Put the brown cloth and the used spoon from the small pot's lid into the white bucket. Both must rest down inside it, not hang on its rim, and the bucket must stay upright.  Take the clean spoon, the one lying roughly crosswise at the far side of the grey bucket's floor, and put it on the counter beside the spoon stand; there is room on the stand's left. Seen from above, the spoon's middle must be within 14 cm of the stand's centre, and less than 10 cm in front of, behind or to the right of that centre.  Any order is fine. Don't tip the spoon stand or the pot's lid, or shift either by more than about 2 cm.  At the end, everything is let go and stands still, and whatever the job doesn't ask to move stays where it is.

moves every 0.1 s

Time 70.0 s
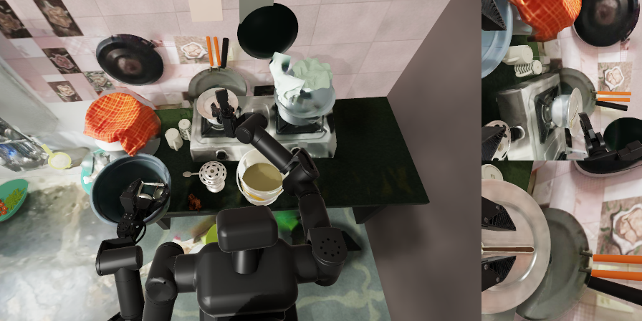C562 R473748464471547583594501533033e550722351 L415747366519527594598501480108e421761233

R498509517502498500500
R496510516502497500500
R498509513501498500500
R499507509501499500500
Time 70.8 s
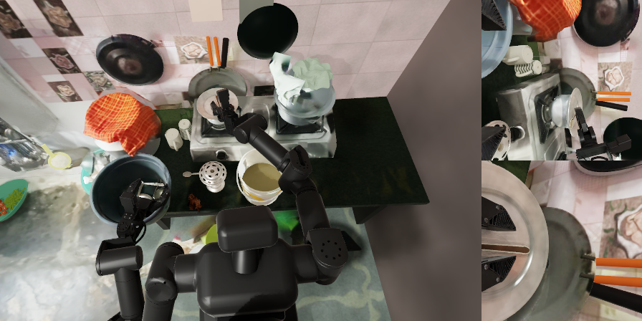C562 R471755471466544583593501537033e545717352 L415747366519527594598501480108e421761233

R502503503
R499505501
R500506500
R500503500
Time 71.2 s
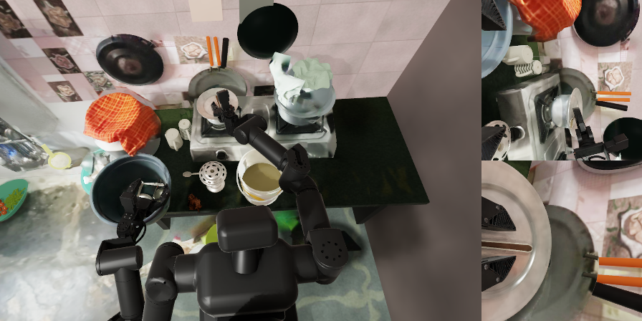C562 R472757472467544583593500537033e545716352 L415747366519527594598501480108e421761233

hold
hold
hold
R500500500500499500468
R499501500500499500468
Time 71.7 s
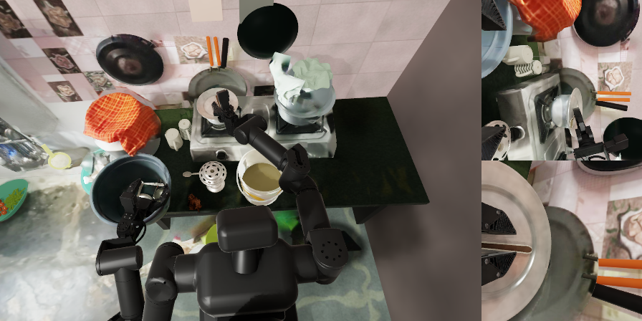C562 R471756472466544583593501538024e545716352 L415747366519527594598501480108e421761233

R501501501500500500477
R502501501500501500492
R501501500500500499492
R500501499500500500492
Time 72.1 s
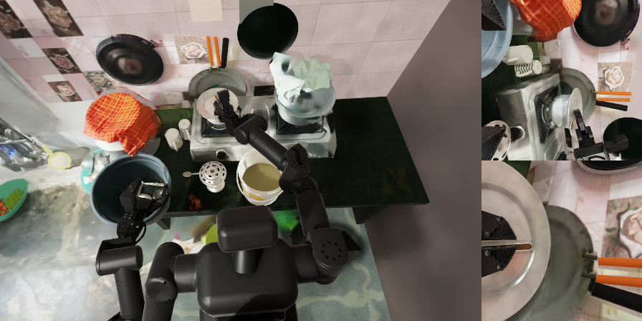C562 R472756472466544583593500538010e545716352 L415747366519527594598501480108e421761233

hold
hold
hold
hold
R502494497500500500504
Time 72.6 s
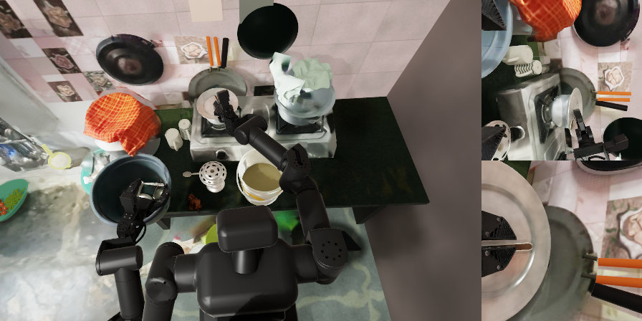C562 R471756471466544583593500538010e546716352 L415747366519527594598501480108e421761233

R503486494
R506481488499498499500
R508479483498497498500
R513481477496496497500
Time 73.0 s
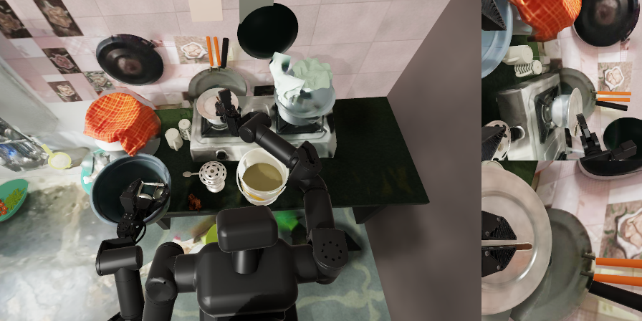C562 R474752467466547582592499539010e554715353 L415747366519527594598501480108e421761233

R515484472495495496500
R512487480497496497500
R512492479497496497500
R514497472495495496500
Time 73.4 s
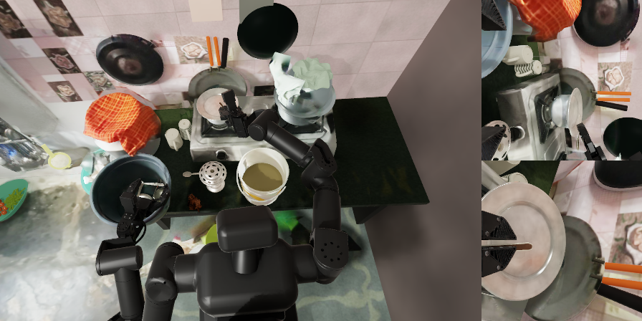C562 R480749454463555575589497546010e566713353 L415747366519527594598501480108e421761233

R518496470494494495500
R510495483497496497500
R510495483498496497500
R514499473495495496500
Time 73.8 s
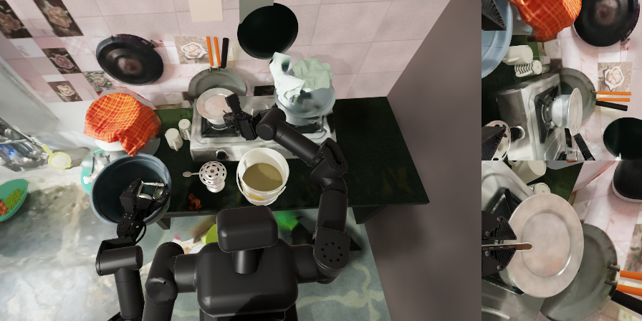C562 R485750444461563567585496552010e574711353 L415747366519527594598501480108e421761233

R519497470494494495500
R512495483497496497500
R511496483497497497500
R514499473495495496500
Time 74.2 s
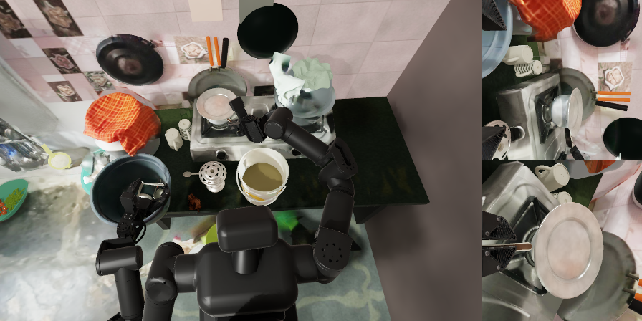C562 R491750434461570560581496558010e580709351 L415747366519527594598501480108e421761233

R518497470495494495500
R512496483497497497500
R511497482497496497500e507500498
R515499473495495495500e509499497
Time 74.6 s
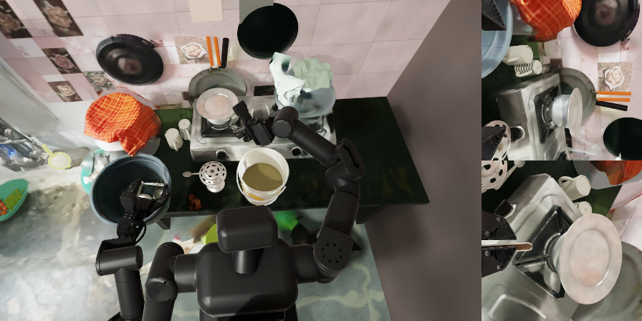C562 R497750423462576552577495564010e585708350 L415747366519527594598501480108e421761233

R517499469494494495500
R510498482496496497500
R512497483497497497500
R515499474495495496500
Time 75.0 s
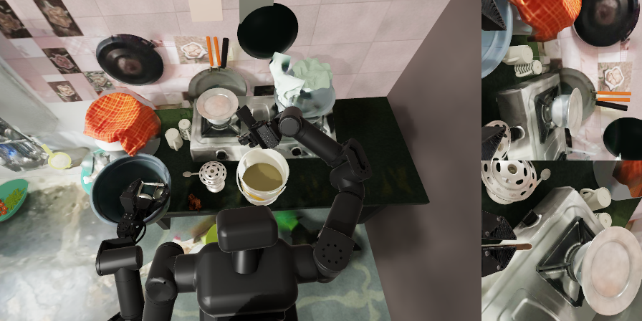C562 R501750414462581544573496569010e589706349 L415747366519527594598501480108e421761233

R519500470494494495500
R512499482497497496500
R512501482497497496500
R515504473494494495500e511485495
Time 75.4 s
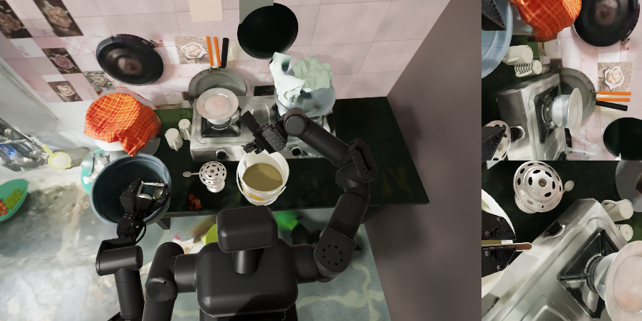C562 R507751402465587534567498574010e593703347 L415747366519527594598501480108e421761233

R518503472494494495500e513482494
R517509475496495494500
R515518475495495494500
R511516481496497496500
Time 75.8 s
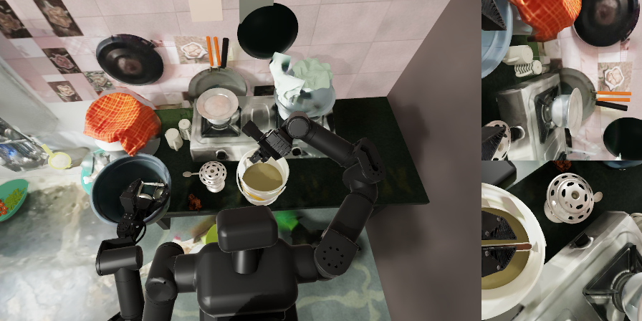C562 R513756392469592525561499579010e597700345 L415747366519527594598501480108e421761233

R507521488497498497500
R505530490497498497500e505505497
R504530490497499497500e504503498
R504530494
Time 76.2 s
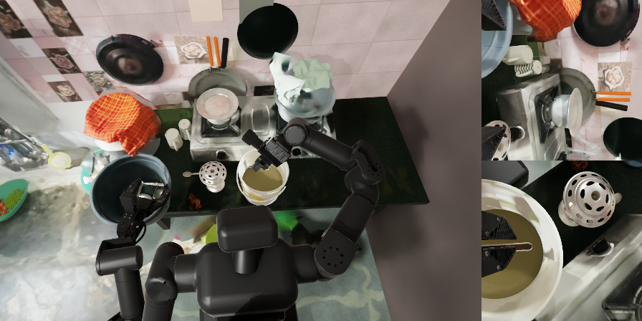C562 R515767388472594521560500580010e598702344 L415747366519527594598501480108e421761233

R502533498499500499500
R501538495498500498500
R499523497
R497524496499499499500
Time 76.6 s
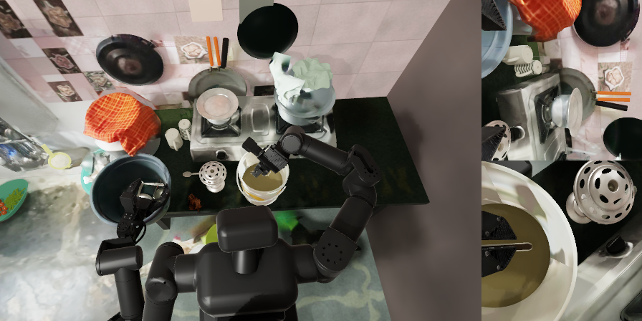C562 R516779387474595520560499580010e598708344 L415747366519527594598501480108e421761233

R498530499499499499500e497508501
R498537495e497511500
R500523497
R499524496498500499500
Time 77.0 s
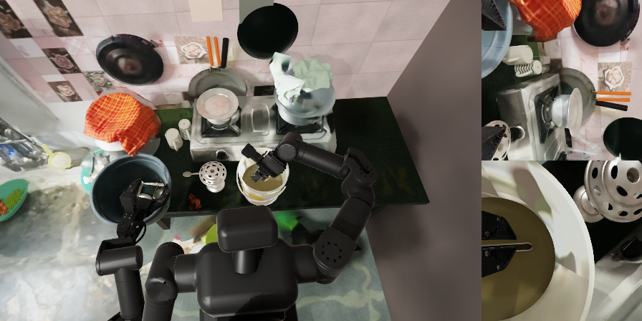C562 R516789386475595519560500580010e598712344 L415747366519527594598501480108e421761233

R498530499499500498500
R499535496
R499532496498500499500
R499528497
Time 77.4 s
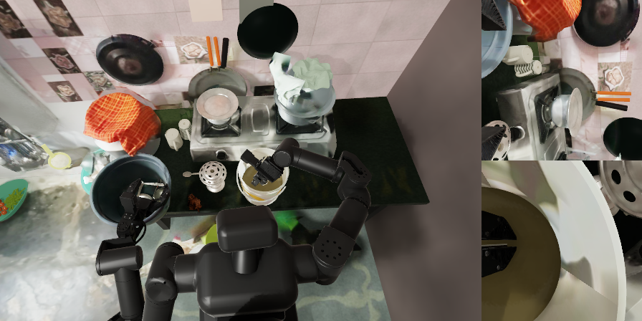C562 R516803386477596518560499580010e596718344 L415747366519527594598501480108e421761233

R499523498
R499515498
R499512499
R499511500
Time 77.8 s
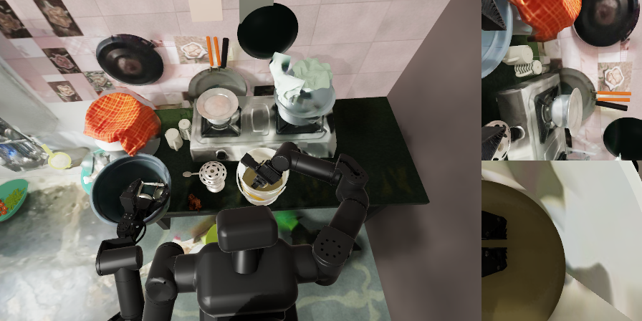C562 R516809386477596517560500580010e595721343 L415747366519527594598501480108e421761233

R499511500
R499509500
R499507500
R500508498
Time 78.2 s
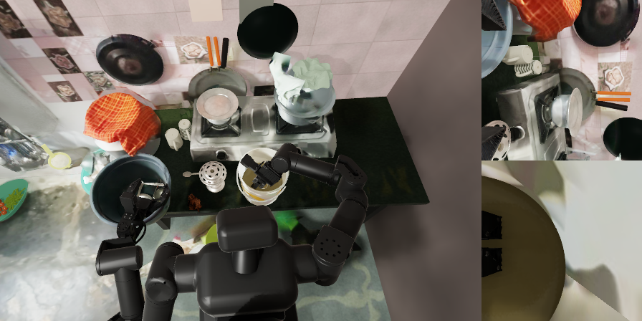C562 R515811386477596518560500580010e595722343 L415747366519527594598501480108e421761233

R501510498
R501511498
R501509498
R501506498499500499519
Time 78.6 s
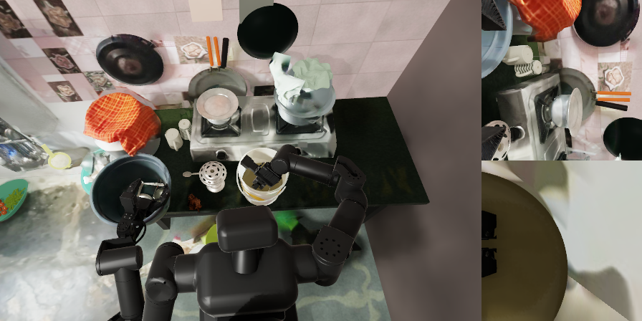C562 R516814386477596517560500580012e594723343 L415747366519527594598501480108e421761233

R500504498499500499519
R499501499499500499515
R500500500500499500506
hold
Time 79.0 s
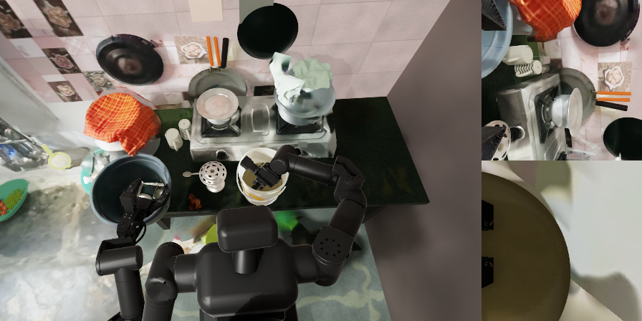C562 R515815385478596516559500580027e594723343 L415747366519527594598501480108e421761233

hold
hold
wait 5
R500487500
R501474500
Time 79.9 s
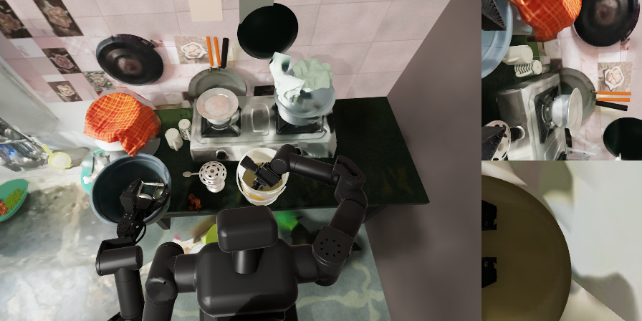C562 R516812385478596516559501581028e594722343 L415747366519527594598501480108e421761233

R502461503
R503455504
R503448505
R503443505
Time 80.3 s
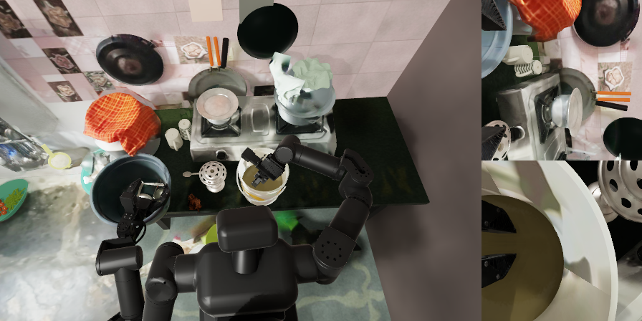C562 R517794384478596515559501581028e596713344 L415747366519527594598501480108e421761233

R503440505
R504440505
R501444504
R498448502502502500500
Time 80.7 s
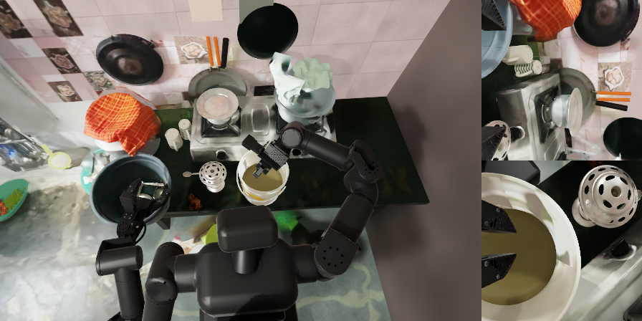C562 R518771384477596516560501580028e597701345 L415747366519527594598501480108e421761233

R488461496502504501511
R479471491502505502511
R473485484501506503527
R470494483501506503522
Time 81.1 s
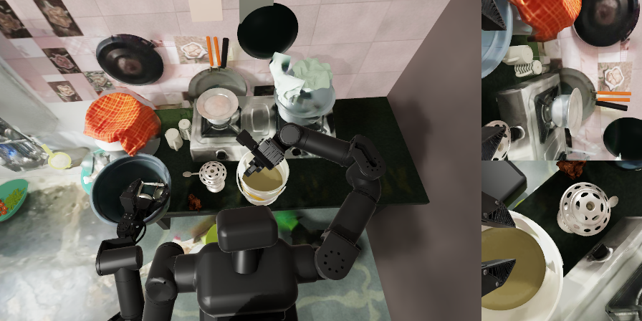C562 R509760381475595520567502574047e596694345 L415747366519527594598501480108e421761233

R473500483500505502515
R472502483500505502524
R469504482501506503521
R467505479500506503515
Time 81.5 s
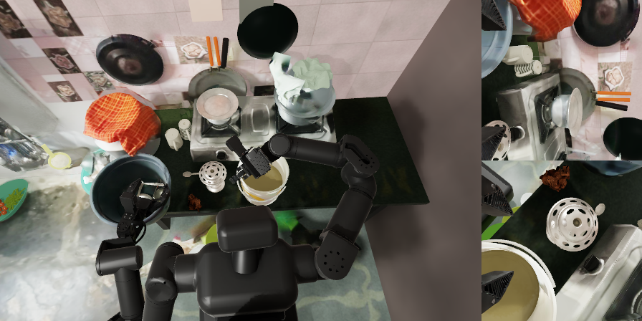C562 R498760376473593524573503568070e592694347 L415747366519527594598501480108e421761233

R479505484499503502506
R479506486500503502520
R473508486501506502519
R468511479500506503515
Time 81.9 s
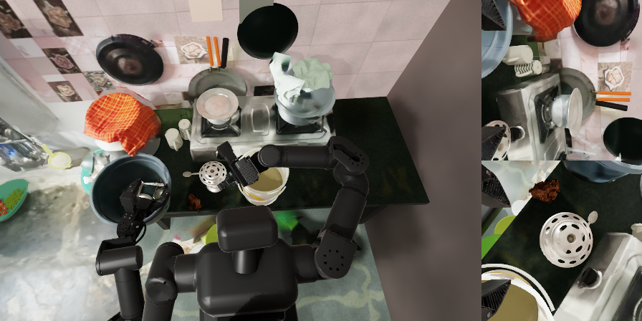C562 R487763370472592527579506561091e586697350 L415747366519527594598501480108e421761233

R481508486499503502506
R482511487500503502500
R474514488501506503500
R469518480499506503500
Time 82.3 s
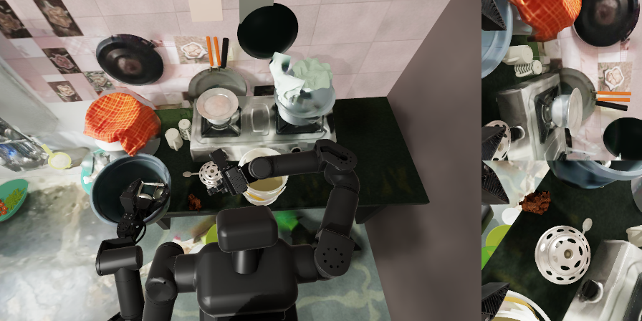C562 R477767366470590531584509554094e579702352 L415747366519527594598501480108e421761233

R471520482499506503500
R472522483500506503500
R472524483500506502500e469513504
R482516487499503501500e478501503
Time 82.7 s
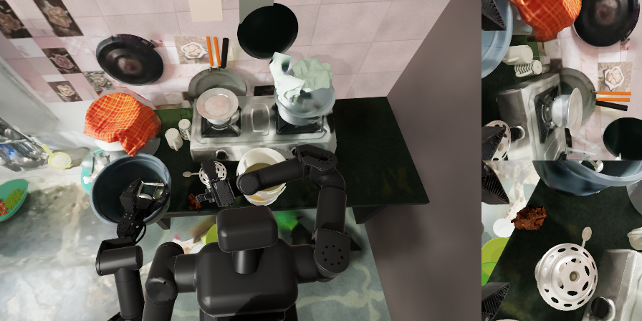C562 R466775360469589534588513546094e568709354 L415747366519527594598501480108e421761233

R483516491500504501500
R477519493501507503500
R473526485500506503500
R484517490499503501500
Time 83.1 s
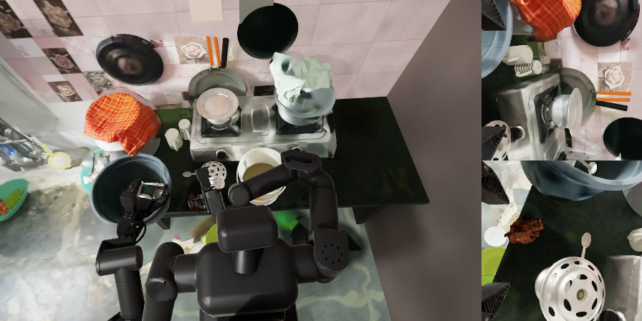C562 R458781358469587538591516539094e560714354 L415747366519527594598501480108e421761233

R487515492499502500500e483505498
R485516497500504501500e481506498
R485517495500503501500
R488514496500502501500
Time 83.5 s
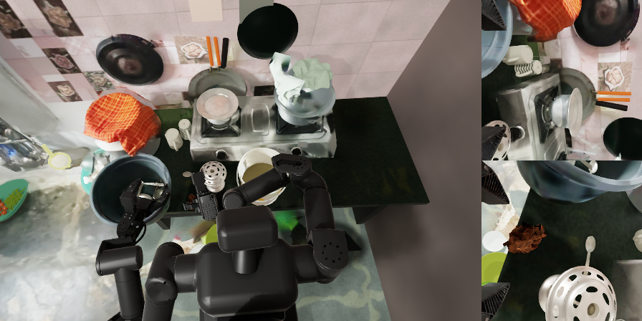C562 R453787356469587539592517535094e553717353 L415747366519527594598501480108e421761233

R493508497
R494508498500501500500
R494508500
R494508498500501500500
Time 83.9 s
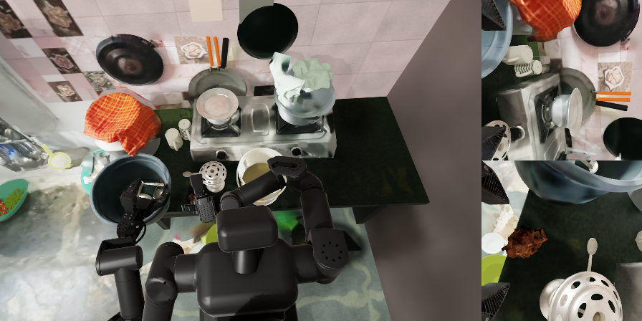C562 R450790356469587539592517534094e550719352 L415747366519527594598501480108e421761233

R495507499
R495507499
R495507500500501501500
R495506500
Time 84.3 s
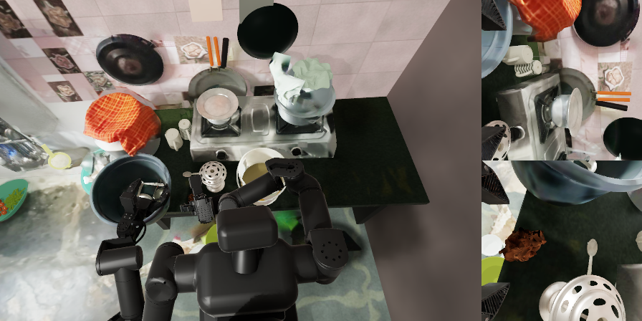C562 R448792356469586540593518533094e548721351 L415747366519527594598501480108e421761233

R498505499
R499502499
hold
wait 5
R497509504
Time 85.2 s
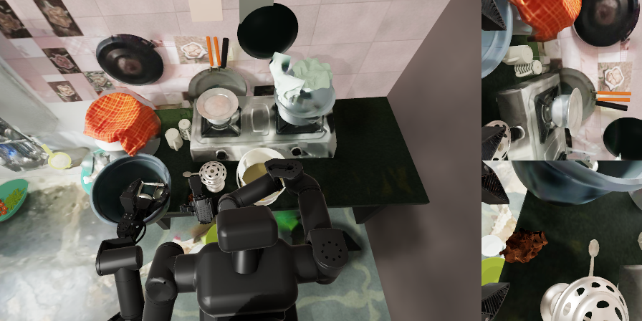C562 R448794356469586540593519532094e547722351 L415747366519527594598501480108e421761233

R494517508
R494522510
R494520509
R495517507e498520492
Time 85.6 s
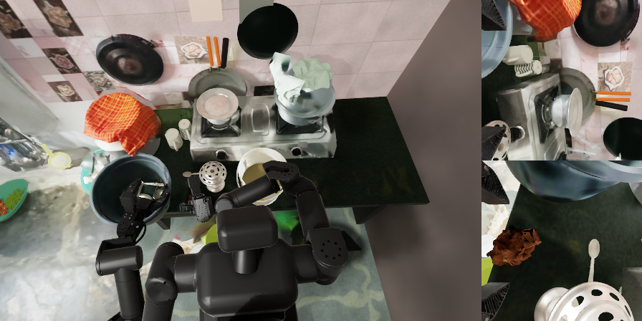C562 R445801360469586541593518533094e545725349 L415747366519527594598501480108e421761233

R496514504e500523491
R497509501
R498506502499501500494
R497505504500500500494
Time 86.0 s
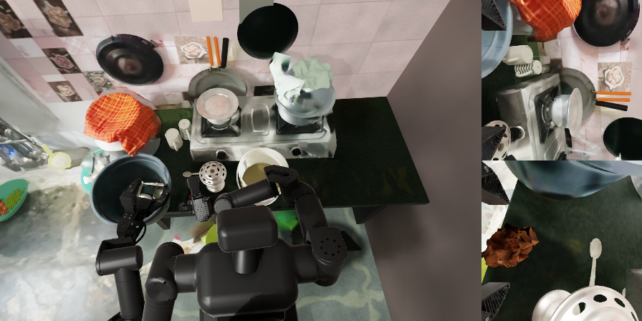C562 R444805361469586541593518532094e545731347 L415747366519527594598501480108e421761233

R497507502499500500495
R498506502
R498506502
R497505503
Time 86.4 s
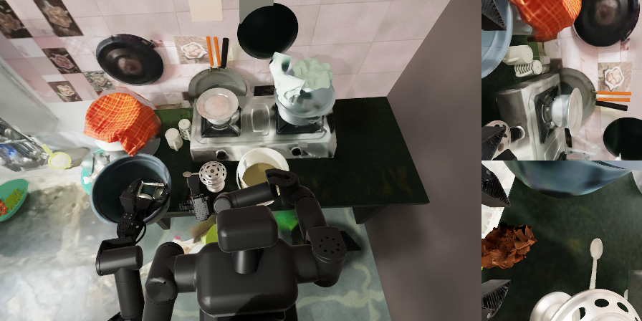C562 R443807363469586540593518532089e545736345 L415747366519527594598501480108e421761233

R498504501
R499502499499501500460
R499500500500500500460
R499500499499500501460
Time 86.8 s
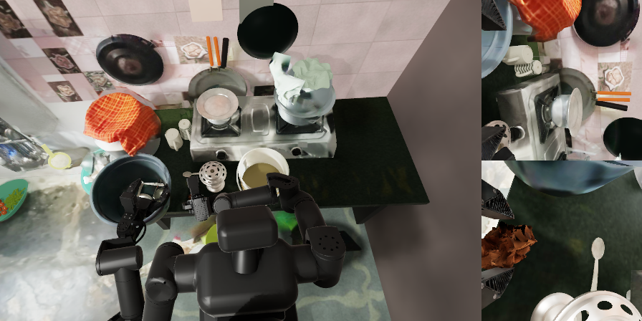C562 R443809363470586540593518532063e546740342 L415747366519527594598501480108e421761233

R499499500500500500460
R500499501500500500460
R500500500499500500460e500494504
R501500500500500500460e499492505
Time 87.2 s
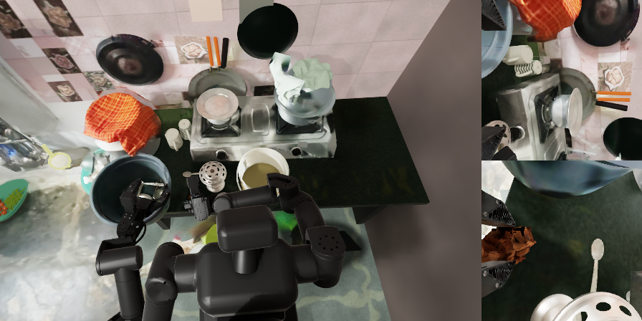C562 R442808363469586540593519532044e546741342 L415747366519527594598501480108e421761233

R501500501501500500460
hold
hold
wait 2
R504488496
